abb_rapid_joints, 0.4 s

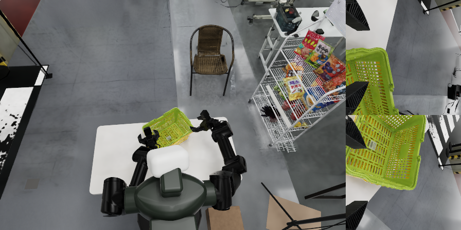R joints -32 -29 23 -67 -7 25 48, 611 -214 251, 50 57 -65, 75 -66 0, 93. L joints -6 1 -19 -99 28 35 47, 549 143 254, 78 23 -58, 29 -96 0, 93. Camera -165 -18 1638, 53 -3 -85, -6 -100 0
T_ROB_R: MoveAbsJ [-31.9,-28.9,22.9,-66.8,-6.7,25.4,47.6], vmax, fine, tool0;
T_ROB_R: g_MoveTo 93.0;
T_ROB_L: MoveAbsJ [-5.5,1.2,-19.5,-99.2,27.7,35.0,47.5], vmax, fine, tool0;
T_ROB_L: g_MoveTo 93.0;

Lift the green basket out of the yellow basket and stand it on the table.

T_ROB_R: MoveAbsJ [-33.6,-27.1,23.9,-60.4,-5.7,20.7,47.8], vmax, fine, tool0;
T_ROB_R: g_MoveTo 53.4;
T_ROB_L: MoveAbsJ [-5.5,1.5,-19.5,-95.9,27.1,31.9,46.1], vmax, fine, tool0;
T_ROB_L: g_MoveTo 52.9;
